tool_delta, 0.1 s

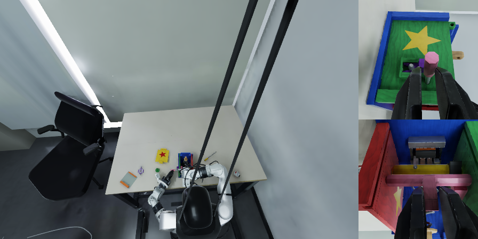R 29 1000 381, 0 89 46, -100 0 0, 12. L -69 1024 381, 55 3 83, 0 -100 4, 11. Camera 1094, -1 76 65, 100 2 0

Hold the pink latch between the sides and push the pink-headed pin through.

R500500500500500500498 L489500507500497500498
